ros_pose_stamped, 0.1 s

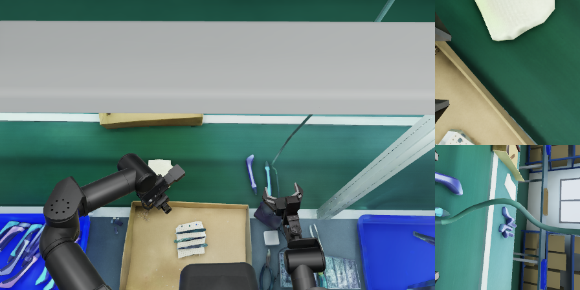R 462 -233 125, 95 13 -27, 14 -99 2, 107. L 396 221 75, 0 0 -100, -72 -70 0, 68. Camera 67 -5 1356, 41 1 -91, 1 -100 0
right_pose: {position: {x: 0.4622, y: -0.2328, z: 0.1246}, orientation: {x: -0.795, y: -0.064, z: -0.603, w: 0.035}}
right_gripper: {position: 0.1066}
left_pose: {position: {x: 0.3956, y: 0.2210, z: 0.0755}, orientation: {x: 0.921, y: -0.388, z: -0.002, w: 0.001}}
left_gripper: {position: 0.0680}

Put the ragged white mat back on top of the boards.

left_pose: {position: {x: 0.4225, y: 0.2351, z: 0.0756}, orientation: {x: 0.942, y: -0.337, z: 0.003, w: -0.001}}
left_gripper: {position: 0.0755}
